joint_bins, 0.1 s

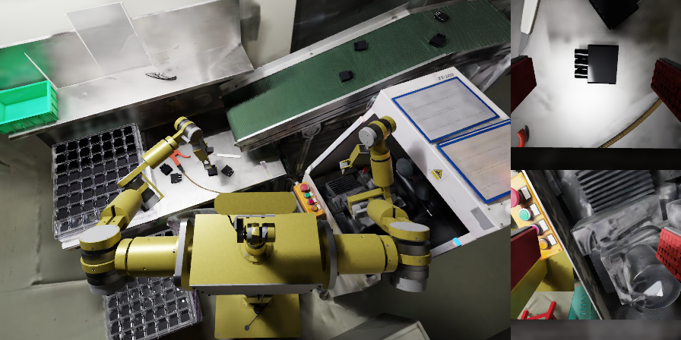R joints -57 84 -107 116 25 -143 -147, 416 -433 257, 2 1 -100, -1 -100 -1, 83. L joints -135 -84 145 -66 -44 82 34, 567 231 104, 6 -18 -98, -98 -21 -2, 83. Camera -146 -1 1341, 47 0 -88, -1 -100 -1

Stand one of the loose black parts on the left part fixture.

128 128 128 128 128 128 128 255 130 127 129 133 129 122 130 255
